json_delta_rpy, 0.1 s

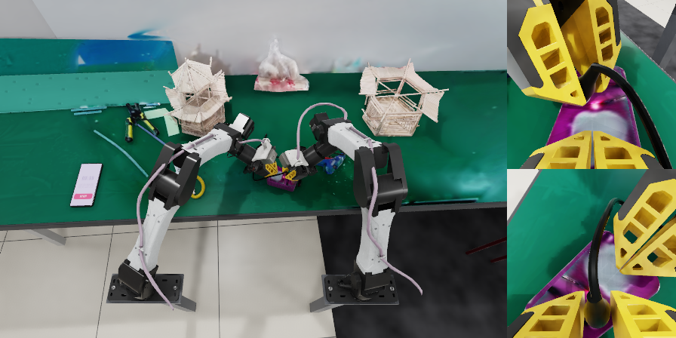R 351 -113 53, -21 68 -70, 92 39 11, 16. L 362 -69 44, -34 -83 -45, -93 38 1, 0. Camera -112 -1 929, 48 0 -88, 0 -100 0

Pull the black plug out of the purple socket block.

{"right": {"position": {"x": 0.1, "y": 0.0, "z": 3.0}, "grip": 0.00}, "left": {"position": {"x": -0.6, "y": -0.4, "z": 0.6}, "rotation": {"roll": 0.0, "pitch": 0.1, "yaw": 0.0}}}
